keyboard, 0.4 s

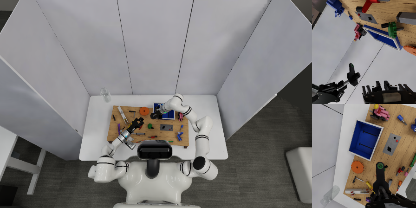R 20 1166 561, -34 92 18, 29 29 -91, 12. L -86 1260 566, 68 -5 74, -59 57 58, 15. Camera 1510, 2 87 48, 100 -2 0

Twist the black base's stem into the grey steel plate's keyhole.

R> d27 f47 w3 k2 q8 l9 x12 L> a1 x1
